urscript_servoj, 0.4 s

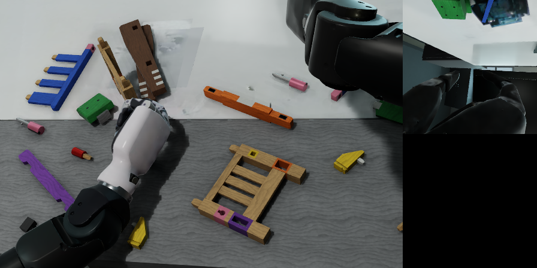R joints -73 -47 70 -10 -68 -2 47, 557 -179 209, 67 -50 -56, 52 84 -13, 31, tips 3 87 173, 5 141 185, -7 91 119, -28 92 121, -46 95 119. L joints -28 23 -48 9 144 14 -21, 522 153 58, 81 53 -25, 58 -80 16, 37, tips 14 100 165, 16 160 170, 22 103 108, 41 105 108, 58 110 105. Camera -27 -184 720, 58 25 -77, 16 -97 -19
servoj([-1.2805, -0.8241, 1.2136, -0.1799, -1.1852, -0.0270, 0.8268]) # right
rq_move(172) # right
set_thumb([0.003, 0.087, 0.173]) # right
set_index([0.005, 0.141, 0.185]) # right
set_middle([-0.007, 0.091, 0.119]) # right
set_ring([-0.028, 0.092, 0.121]) # right
set_little([-0.046, 0.095, 0.119]) # right
servoj([-0.4848, 0.4036, -0.8425, 0.1491, 2.5117, 0.2398, -0.3680]) # left
rq_move(157) # left
set_thumb([0.014, 0.100, 0.165]) # left
set_index([0.016, 0.160, 0.170]) # left
set_middle([0.022, 0.103, 0.108]) # left
set_ring([0.041, 0.105, 0.108]) # left
set_little([0.058, 0.110, 0.105]) # left

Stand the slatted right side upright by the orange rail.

rq_move(161) # right
servoj([-0.4359, 0.3744, -0.8387, -0.1331, 2.4114, 0.0461, -0.5302]) # left
rq_move(161) # left
set_thumb([0.014, 0.101, 0.164]) # left
